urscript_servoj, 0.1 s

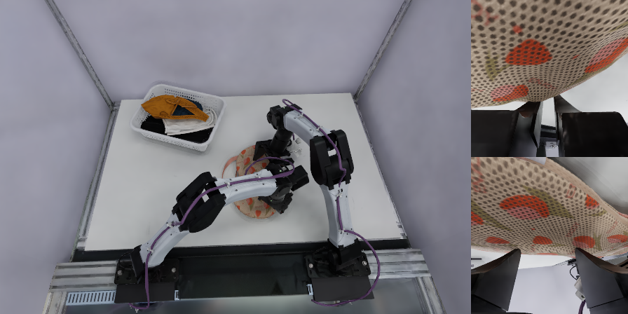R joints 18 133 107 -73 -20 86, 362 -88 48, -23 27 -93, -92 -37 12, 75. L joints -66 135 108 -56 -6 -113, 198 -152 18, 16 -7 -98, 74 -65 17, 11. Camera -163 19 953, 53 -1 -85, -3 -100 -1
servoj([0.3176, 2.3156, 1.8713, -1.2687, -0.3428, 1.5091]) # right
rq_move(34) # right
servoj([-1.1435, 2.3475, 1.8916, -0.9783, -0.1134, -1.9754]) # left
rq_move(222) # left

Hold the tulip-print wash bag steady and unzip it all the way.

servoj([0.3206, 2.3511, 1.8473, -1.2585, -0.2674, 1.5237]) # right
rq_move(33) # right
servoj([-1.1417, 2.3425, 1.8888, -0.9708, -0.1154, -1.9733]) # left
rq_move(160) # left
